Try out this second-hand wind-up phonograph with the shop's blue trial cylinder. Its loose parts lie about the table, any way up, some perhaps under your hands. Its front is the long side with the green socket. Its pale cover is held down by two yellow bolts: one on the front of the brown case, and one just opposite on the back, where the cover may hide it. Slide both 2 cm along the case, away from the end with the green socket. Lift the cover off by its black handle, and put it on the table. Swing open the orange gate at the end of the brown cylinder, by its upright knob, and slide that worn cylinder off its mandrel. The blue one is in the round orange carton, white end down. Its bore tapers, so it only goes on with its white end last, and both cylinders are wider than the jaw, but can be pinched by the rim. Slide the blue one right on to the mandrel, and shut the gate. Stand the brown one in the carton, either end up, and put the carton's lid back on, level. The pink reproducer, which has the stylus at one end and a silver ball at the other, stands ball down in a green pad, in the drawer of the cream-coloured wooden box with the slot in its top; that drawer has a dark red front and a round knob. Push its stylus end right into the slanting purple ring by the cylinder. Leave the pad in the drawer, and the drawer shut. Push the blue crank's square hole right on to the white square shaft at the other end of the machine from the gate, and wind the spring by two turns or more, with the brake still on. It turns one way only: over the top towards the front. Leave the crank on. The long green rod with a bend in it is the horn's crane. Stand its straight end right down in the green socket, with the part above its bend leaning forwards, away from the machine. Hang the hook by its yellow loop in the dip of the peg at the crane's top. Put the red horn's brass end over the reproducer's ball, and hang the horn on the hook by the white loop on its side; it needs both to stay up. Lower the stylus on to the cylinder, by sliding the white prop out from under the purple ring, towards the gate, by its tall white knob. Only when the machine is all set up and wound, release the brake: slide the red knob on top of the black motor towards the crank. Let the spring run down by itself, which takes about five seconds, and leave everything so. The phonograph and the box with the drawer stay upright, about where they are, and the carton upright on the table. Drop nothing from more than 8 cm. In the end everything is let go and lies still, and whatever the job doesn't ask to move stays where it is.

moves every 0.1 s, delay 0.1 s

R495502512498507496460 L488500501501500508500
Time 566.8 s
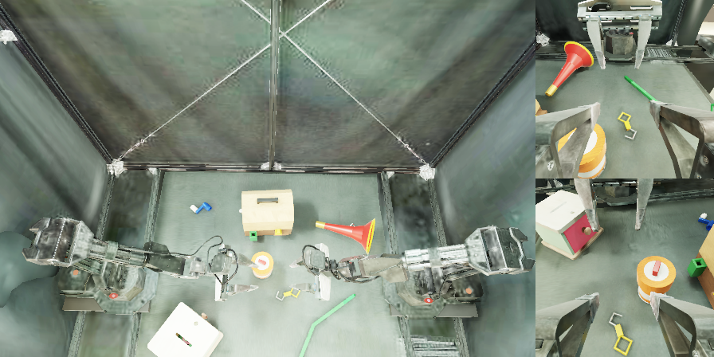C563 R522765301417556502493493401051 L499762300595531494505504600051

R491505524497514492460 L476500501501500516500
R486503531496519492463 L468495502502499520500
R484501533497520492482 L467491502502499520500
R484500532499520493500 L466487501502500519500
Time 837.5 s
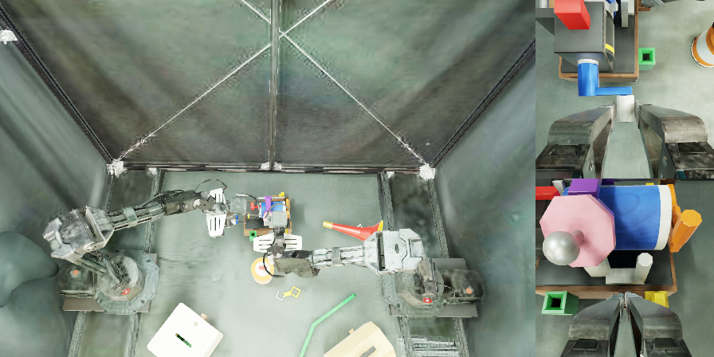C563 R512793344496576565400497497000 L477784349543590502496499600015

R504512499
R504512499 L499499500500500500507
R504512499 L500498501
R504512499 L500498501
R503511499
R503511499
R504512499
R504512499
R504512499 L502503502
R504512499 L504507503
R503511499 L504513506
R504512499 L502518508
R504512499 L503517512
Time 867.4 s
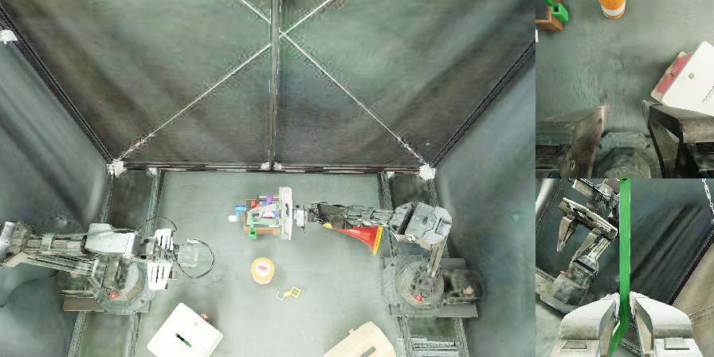C563 R492741340403478487500552414010 L445751304530595500500500600032

R500505500
R501508500
R501509500
R501509500
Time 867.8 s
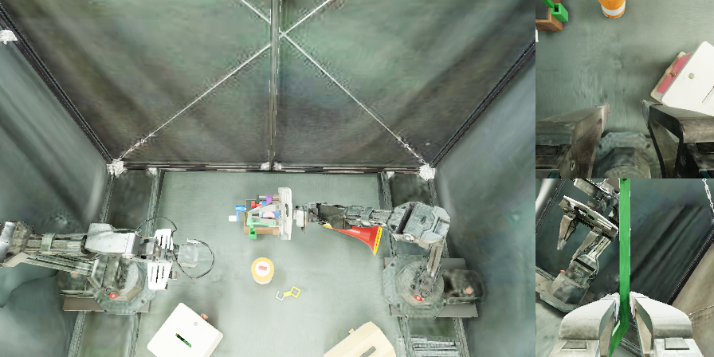C563 R492743340403478487500552415010 L445751304530595500500500600032

R501510499
R501511499
R501510498
R501511498
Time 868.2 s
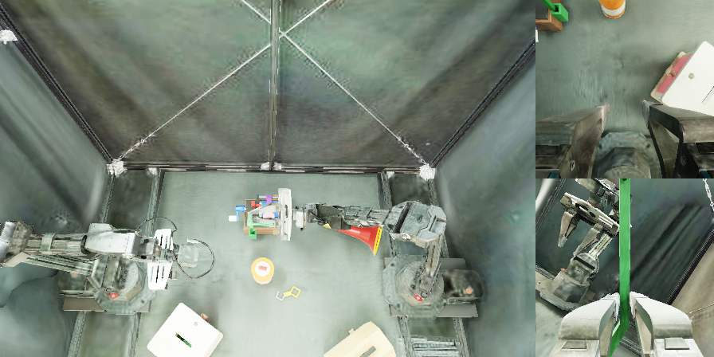C563 R492745340403477487499552415010 L445751304530595500500500600032

R501512498
R501512498
R501514498
R501515498
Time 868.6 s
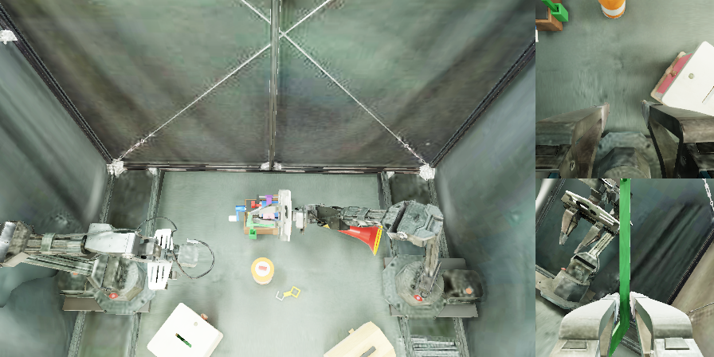C563 R492747340404477487499552414010 L445751304530595500500500600032

R502513498
R502512498
R501512498
R501511498
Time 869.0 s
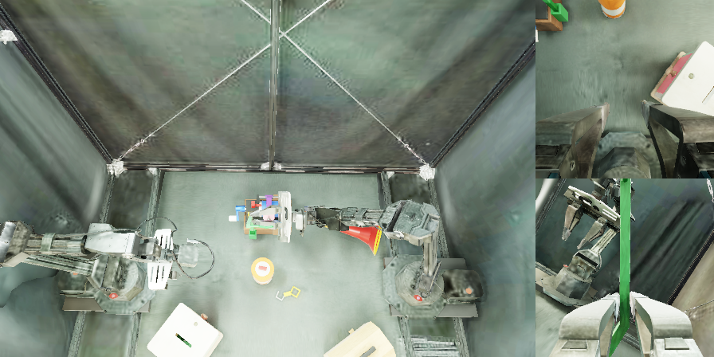C563 R492750340404477487499552414010 L445751304530595500500500600032

R501510498
R502509498
R502509499
R502509498
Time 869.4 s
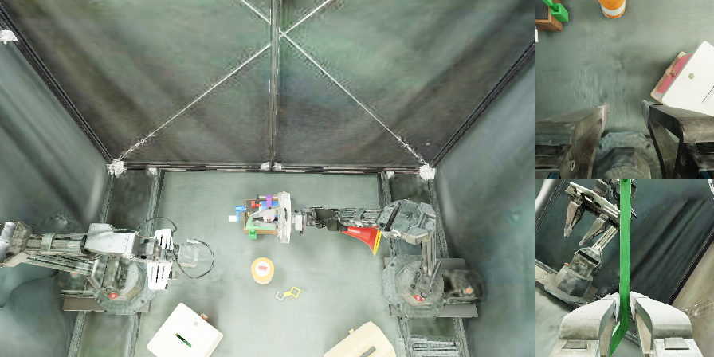C563 R492752340404477487500552414010 L445751304530595500500500600032

R502507498
R502506498
R501505498
R501504498
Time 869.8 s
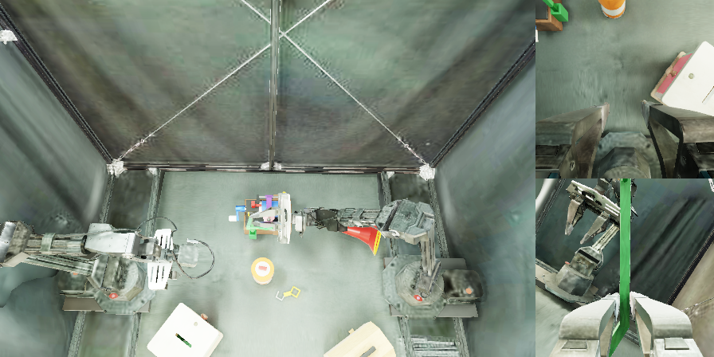C563 R492753340404477487499552414010 L445751304530595500500500600032

R501504498
R501504499
R500502499
hold
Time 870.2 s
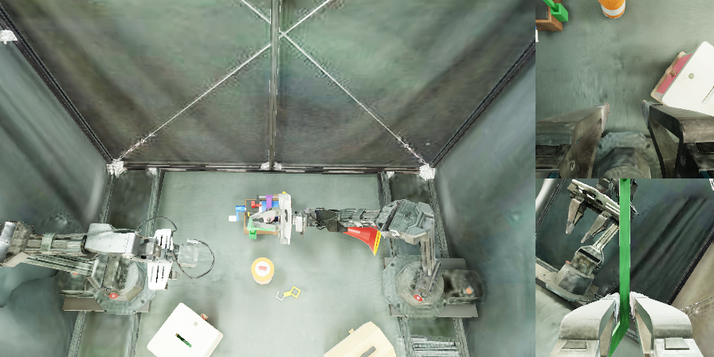C563 R492754340403478487500552414010 L445751304530595500500500600032

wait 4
R500500499500500500516
R501501500500500500516
R500500500500500500511
R500498501
R499498500
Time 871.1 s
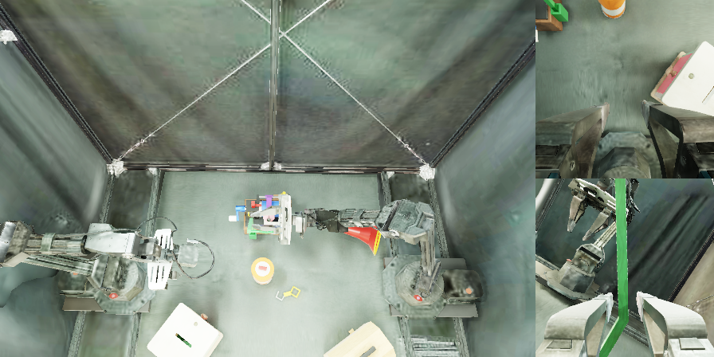C563 R493755340403479487500552414024 L445751304530595500500500600032

hold
hold
R500498501
R500498501
R500498501
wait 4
R510501501
R520504503
R527506504500502498500
R529504503501504495500
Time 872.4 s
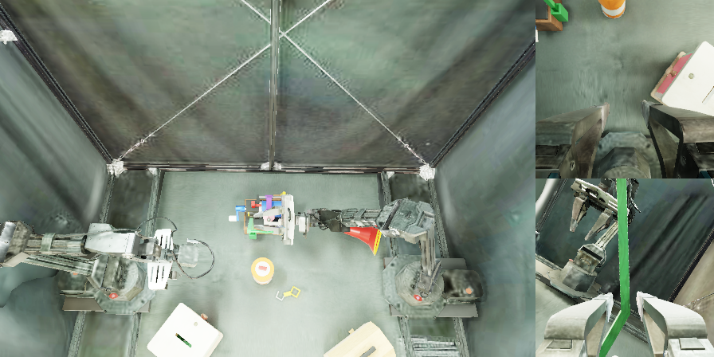C563 R496756340403479487500551414024 L445751304530595500500500600032

R524505495501507489500
R519508490500510484500
R518512484499511481500
R518517477499509479500
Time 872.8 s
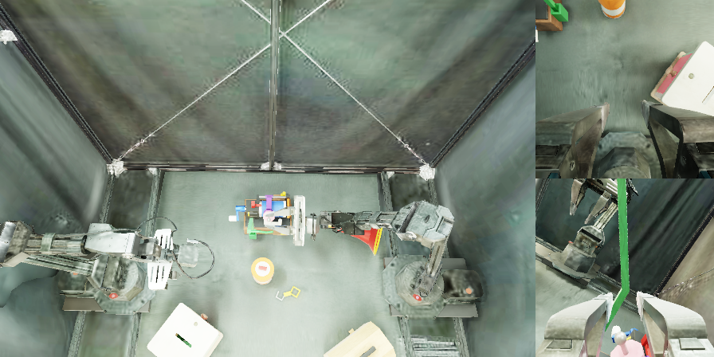C563 R504758340400493497499550414024 L445751304530595500500500600032

R521523475498508478500
R523526475498508478500
R523529475497507478500
R523531473497506477500
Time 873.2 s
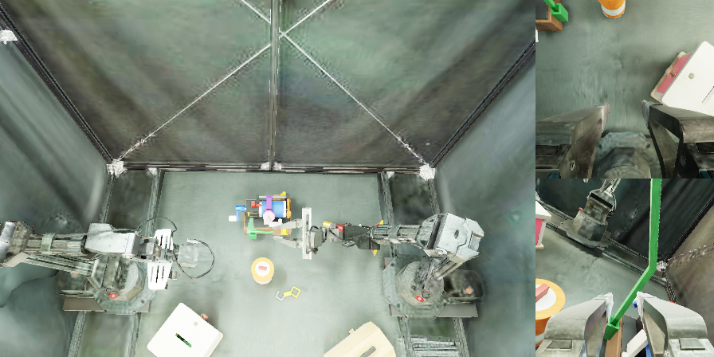C563 R510765332402518507502548412024 L445751304530595500500500600032

R523532474496505477500
R522532474496504477500
R519532476496503476500
R517532476495503476500
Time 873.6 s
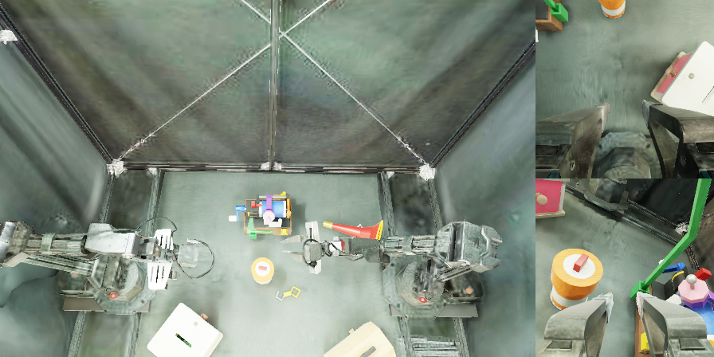C563 R517775324411544512509542409024 L445751304530595500500500600032

R513529477495502477500
R509525478495502478500
R506522479495502478500
R504523478494502477500
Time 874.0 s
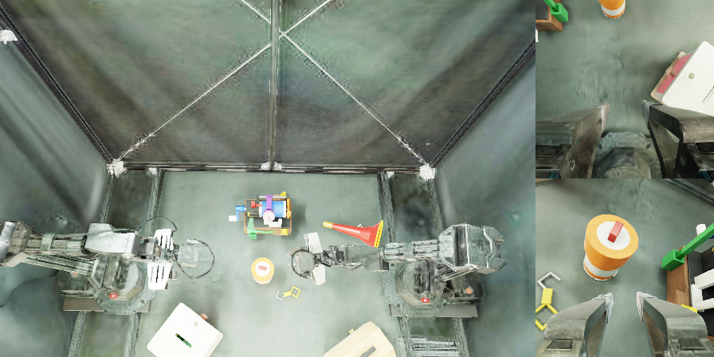C563 R522785317427568511516532407024 L445751304530595500500500600032

R503523478493501477500
R502522478493500477500
R501514484495500485500
R500512485495499487500
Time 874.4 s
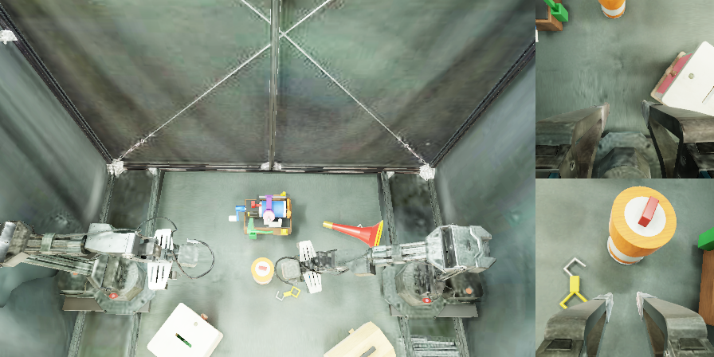C563 R523791310447585506520519404024 L445751304530595500500500600032

R500512485495499487500
R500512485495499487500
R501508489497498491500
R502507490497498492500
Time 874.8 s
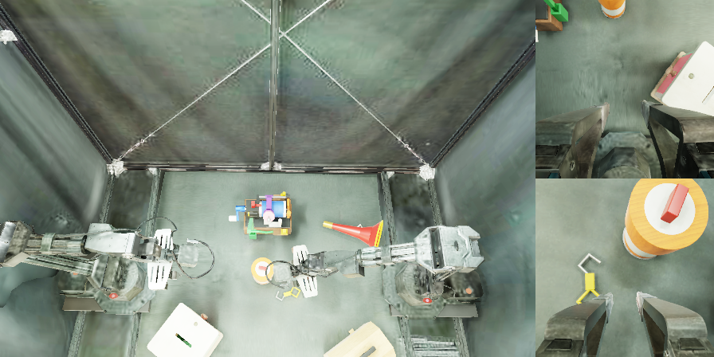C563 R523795306460592501520510403024 L445751304530595500500500600032

R502506491497498492500
R501506490497498492500
R502507490498498492500
R501506489498497492500
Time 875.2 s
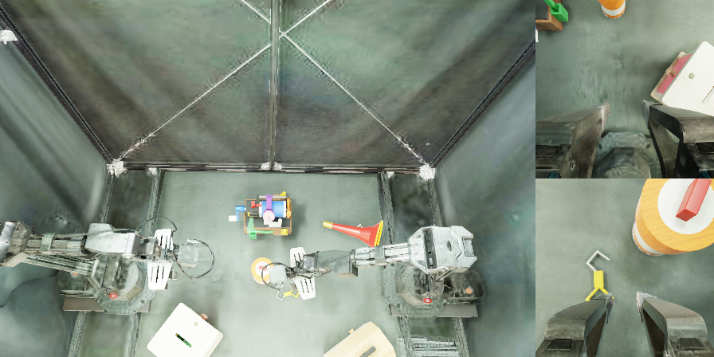C563 R523796304468595497521504402024 L445751304530595500500500600032

R502506490497498493500
R502504493498498495500
R501503496500498498500
R500502498
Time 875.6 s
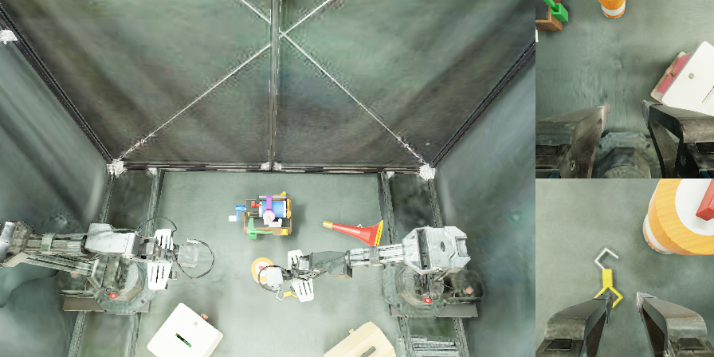C563 R524798301474596494521500402024 L445751304530595500500500600032

R500501497
R500502498
R501502497
R500501498
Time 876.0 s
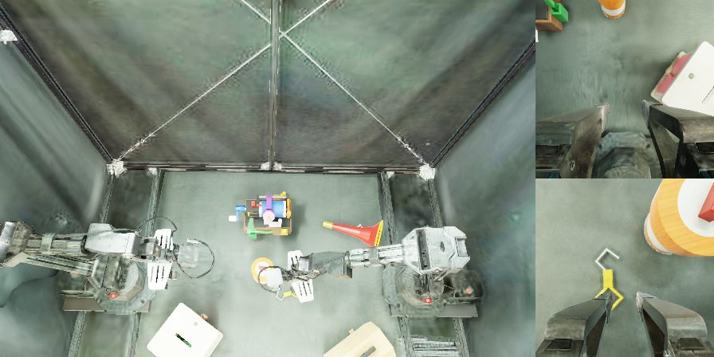C563 R524798301474596494522500402024 L445751304530595500500500600032

hold
hold
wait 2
R500505491
R499509484
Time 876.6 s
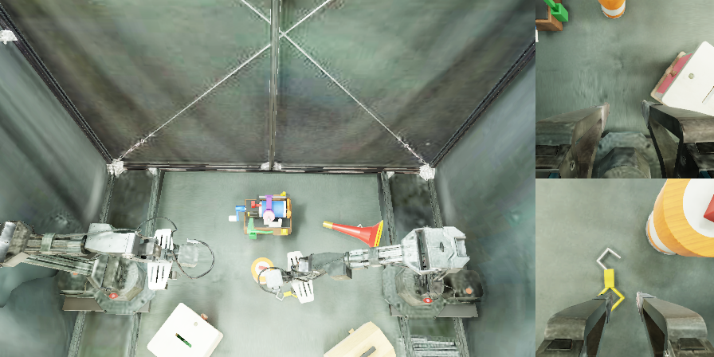C563 R524798300475597495523501403024 L445751304530595500500500600032

R499510482499500499500
R500507489
R499508496
R497509499
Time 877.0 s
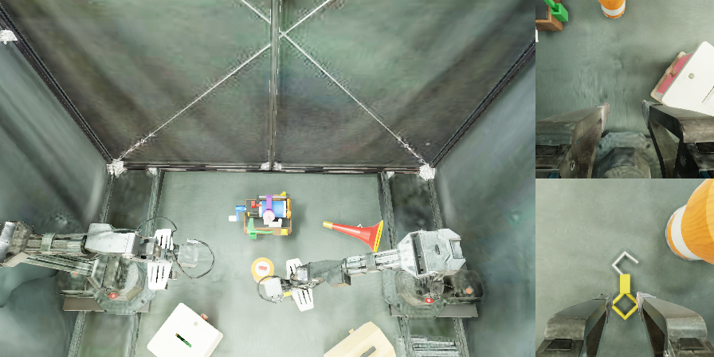C563 R524801295476597494525500403024 L445751304530595500500500600032

R496509499
R497507499
R497506499
R497507500
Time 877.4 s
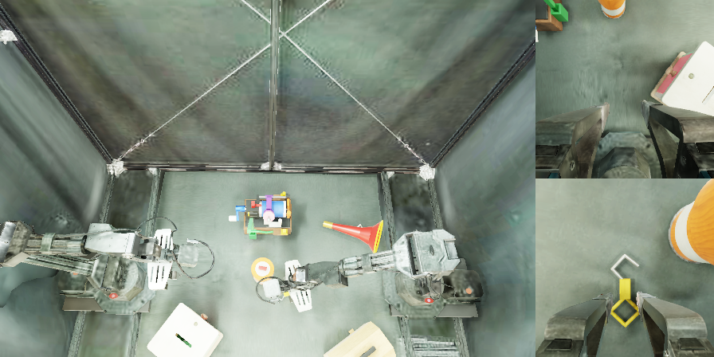C563 R523804295476597494524500403024 L445751304530595500500500600032

R497507499
R497507499
R498505499
R499502500
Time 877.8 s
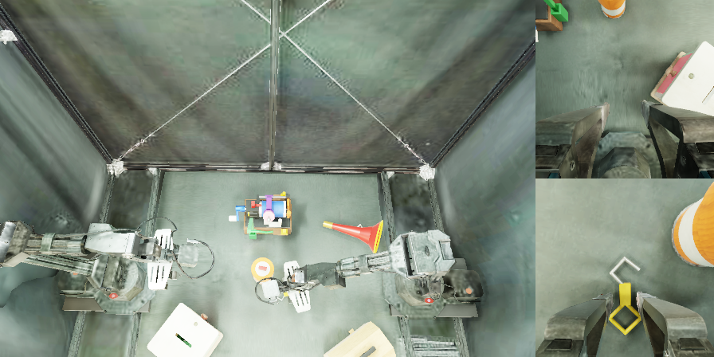C563 R522807295476597494524500403024 L445751304530595500500500600032

hold
hold
hold
hold
R500500500500500501477
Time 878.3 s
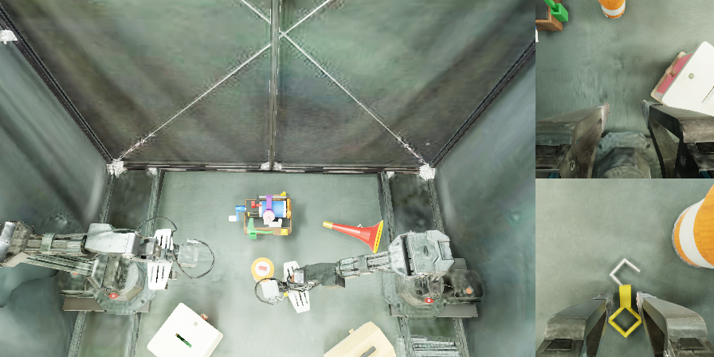C563 R522807295476597494524500403024 L445751304530595500500500600032

R500500500500500500477
R501500500500500500490
R502500500500500500490
R501500500500500500490
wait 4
R501488500
R501475500
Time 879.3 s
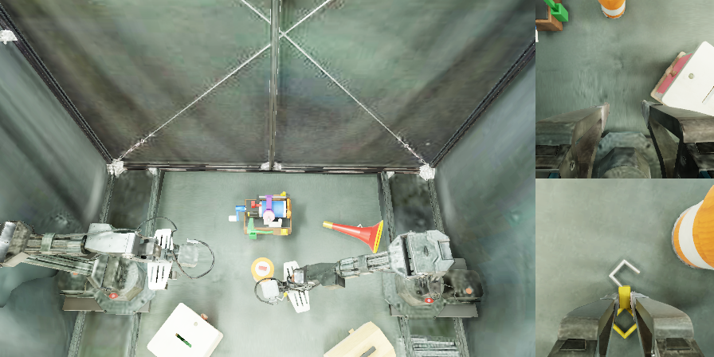C563 R522807295475597494524500403011 L445751304530595500500500600032

R500466501502497501490
R496463501504494504490
R496467501507489505490
R496471501510484506490
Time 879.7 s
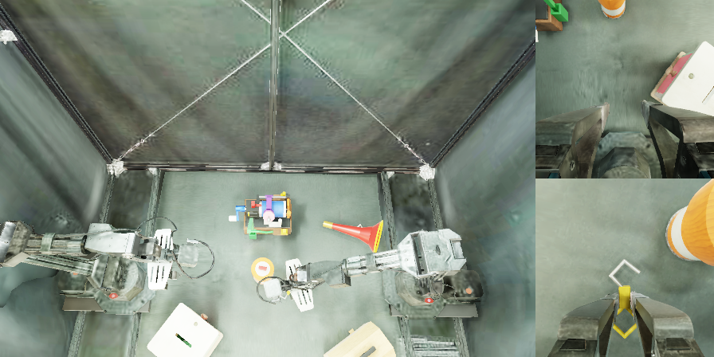C563 R524799295476597495527502404011 L445751304530595500500500600032

R497473503512481507490
R497473505513481507490
R499475508513482506490
R500477509513482505490
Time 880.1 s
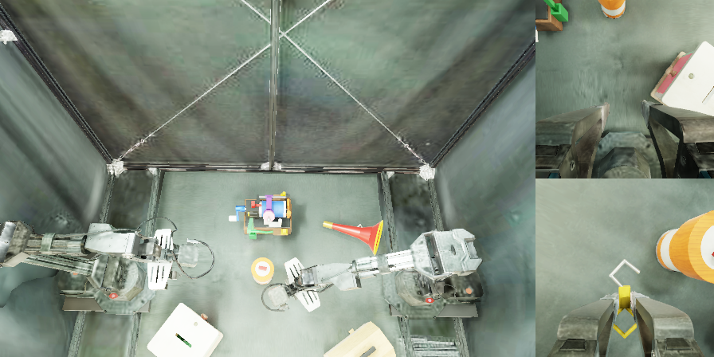C563 R523790297470595503547517413011 L445751304530595500500500600032

R500476510514481505490
R500476510514482505490
R499476511514482506490
R499477512514483505490
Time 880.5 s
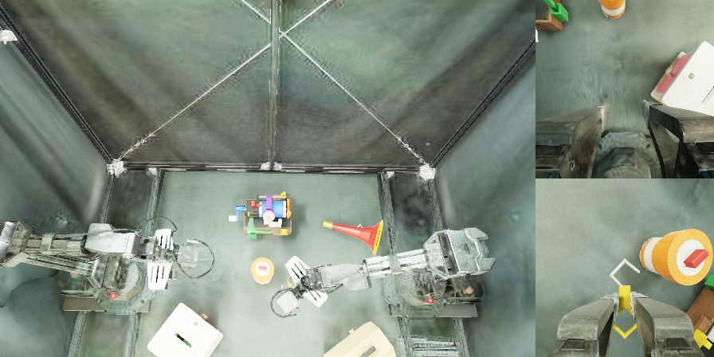C563 R524783300463592510563533430011 L445751304530595500500500600032

R498478513515483506490
R497478513515483506490
R496479513515483506490
R496479513515483506490
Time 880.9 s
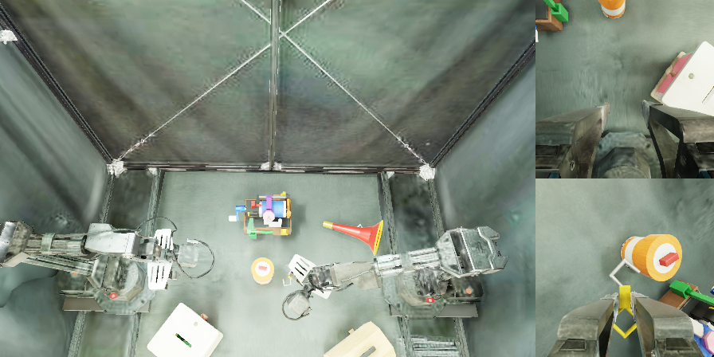C563 R523776304455587518573548452011 L445751304530595500500500600032

R496480514515484505490
R495480514515485506490
R495481515515485506490
R495481516515485506490
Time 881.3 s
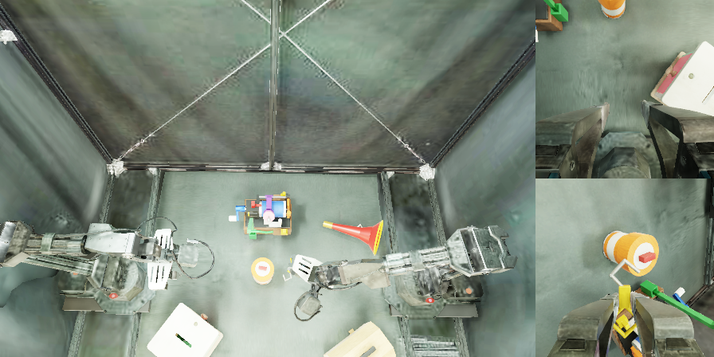C563 R522769308445580522577559478011 L445751304530595500500500600032

R494483516515485506490
R494483516516485506490
R494484515516485506490
R494484515516486506490
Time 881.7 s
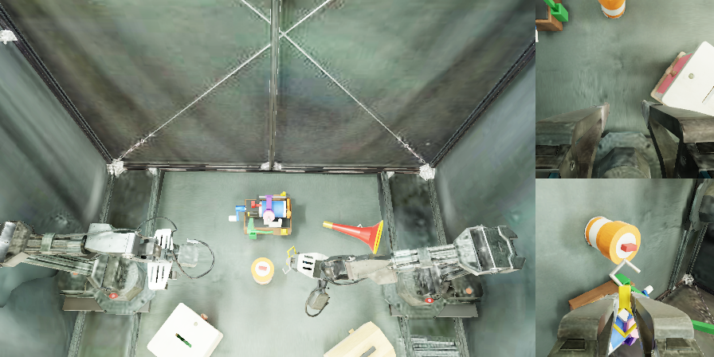C563 R521764312435572524575566505011 L445751304530595500500500600032

R494485514515486507490
R494486513516486507490
R494486513516485506490
R495487512516485505490
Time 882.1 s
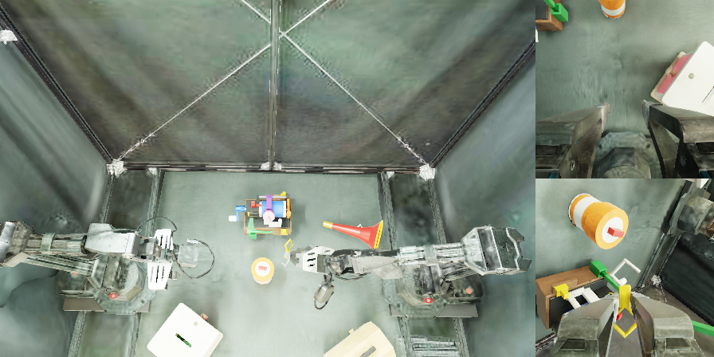C563 R519759316425562524566568531011 L445751304530595500500500600032

R495487512516486506490
R495488511516487506490
R495488509517486506490
R495488510517486505490
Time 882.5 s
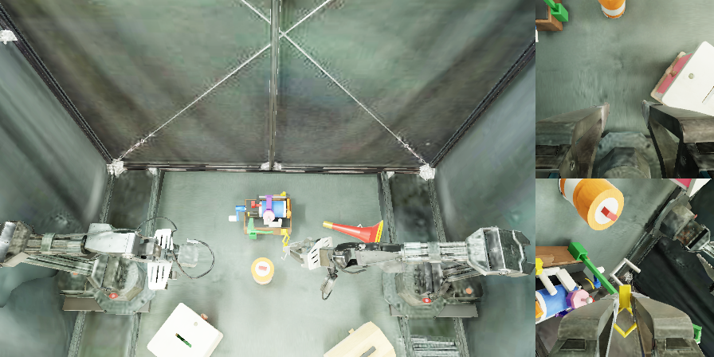C563 R518754319417551521553564555011 L445751304530595500500500600032

R496488509517486505490
R497489508517486505490
R497490507517486505490
R496489507517487505490
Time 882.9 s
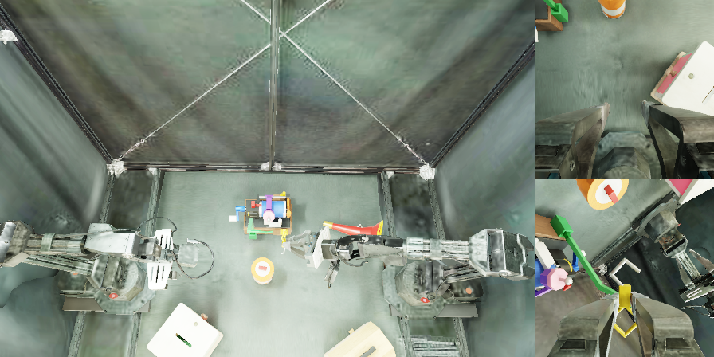C563 R516750321410542514537553576011 L445751304530595500500500600032

R497488507516489505490
R497488505517488505490
R497488504517488504490
R496487504518489504490
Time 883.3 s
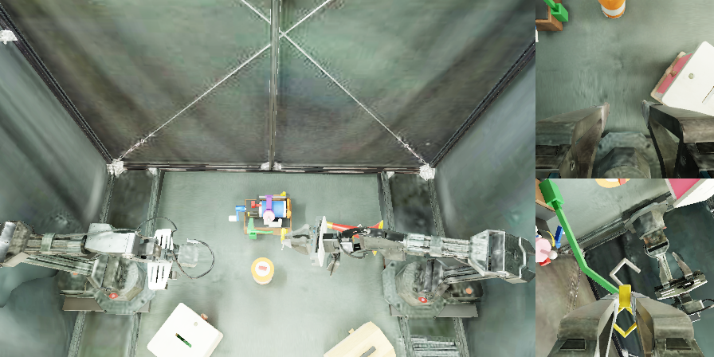C563 R516745322406534508521537591011 L445751304530595500500500600032

R495486504519490504490
R494482503520490504490
R492480503521492503490
R491478502522493503490
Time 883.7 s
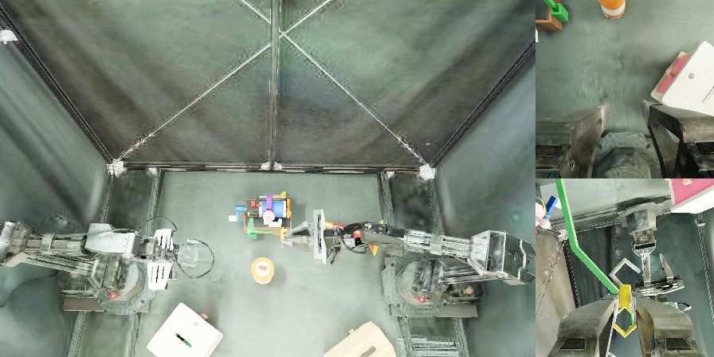C563 R515741322404529502507515599011 L445751304530595500500500600032

R492484502514496502490
R495490503507499502490
R496494503503500501490
R496494503
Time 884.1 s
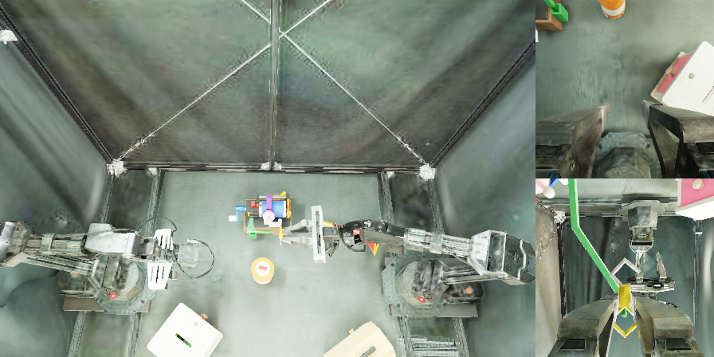C563 R514738323404527502502501600011 L445751304530595500500500600032

R497495502
R497495502
R497496502
R498498501
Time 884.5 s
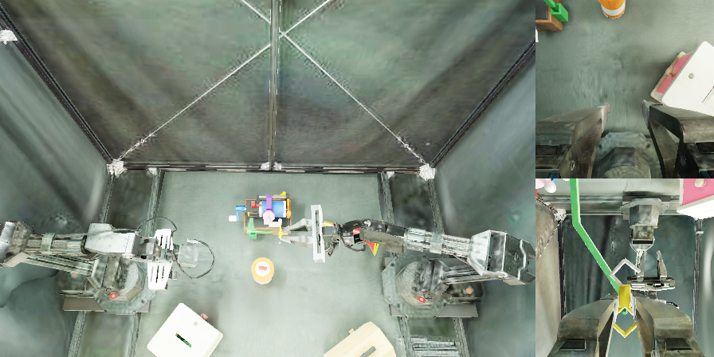C563 R513736323404526502502500600011 L445751304530595500500500600032

hold
hold
R499502500
hold
hold
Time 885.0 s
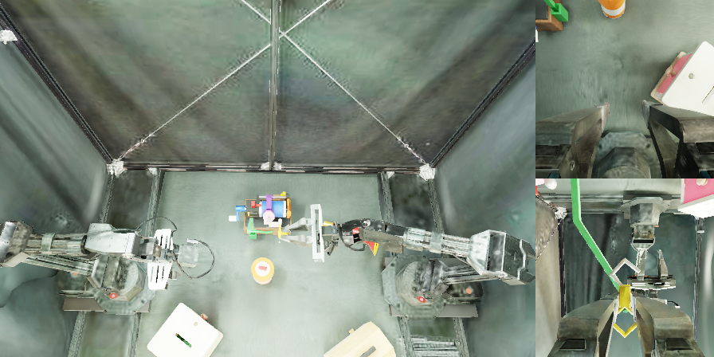C563 R513736323404526502502500600011 L445751304530595500500500600032

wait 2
R497501500
R494502499
R494501500
R495501499500499501490
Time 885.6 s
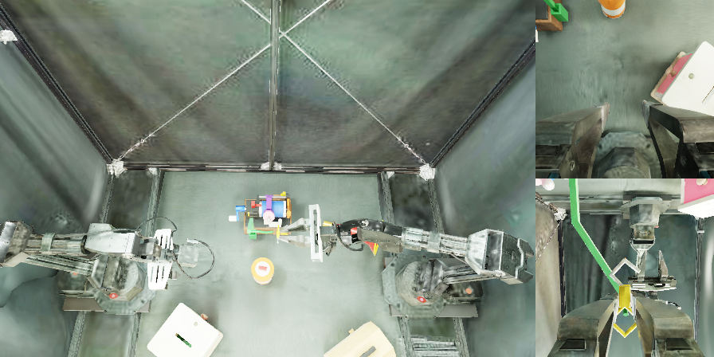C563 R512737323404526502502500600011 L445751304530595500500500600032

R498500500
hold
hold
hold
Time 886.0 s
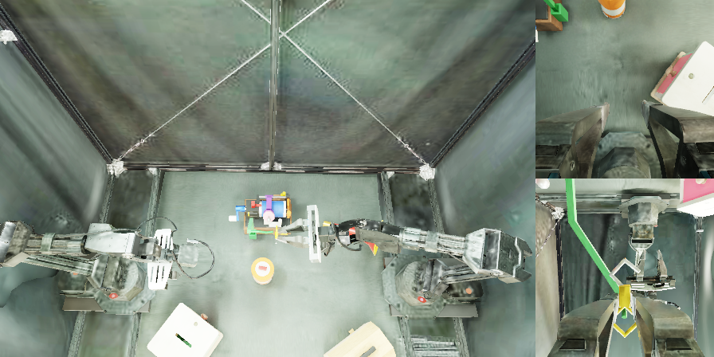C563 R511737323403526501502501600011 L445751304530595500500500600032

hold
hold
R499500502
R498500501
R493501501
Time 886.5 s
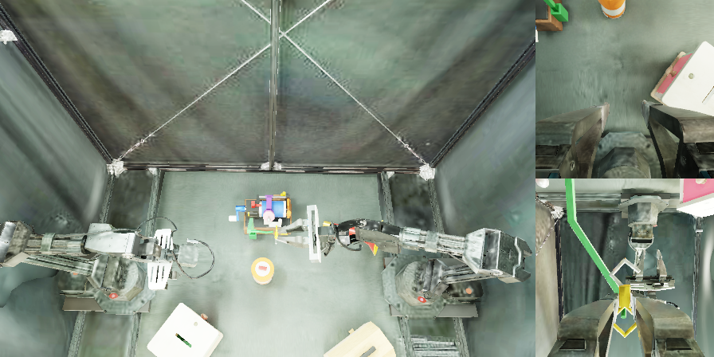C563 R511737323403526501501500600011 L445751304530595500500500600032

R489502501
R488503501
R489505499
R492504498
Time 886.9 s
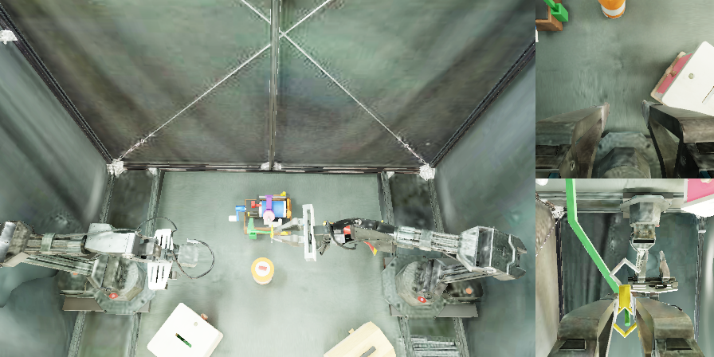C563 R507738324403525502502500600011 L445751304530595500500500600032

R494504498
R494504499
R495504498
R496504498
